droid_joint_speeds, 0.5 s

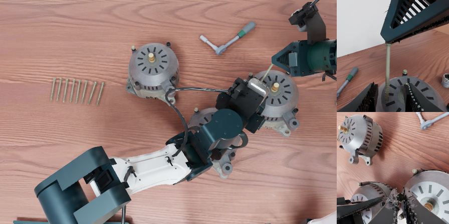R joints -3 96 89 -63 -41 -14, 375 -169 242, 32 64 -70, 40 -76 -51, 8. L joints -58 101 51 42 -21 -3, 328 -133 206, 81 -57 -15, -58 -82 -2, 24. Camera -3 1 921, 35 8 -93, 5 -100 -7

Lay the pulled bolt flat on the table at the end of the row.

[0.00, 0.00, 0.00, 0.00, 0.01, 0.00, 0.96, 0.03, 0.11, 0.12, 0.00, 0.05, 0.03, 0.75]
